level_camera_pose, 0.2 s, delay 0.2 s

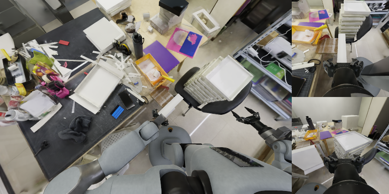R 653 733 104, -21 56 80, 97 0 25, 102. L 126 804 70, 39 84 37, 68 1 -73, 102. Camera 872, 0 97 25, 100 0 0
R663683276479556580597500525102 L532701268539584537568501427102

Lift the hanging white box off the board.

L534711270538585537568502426095
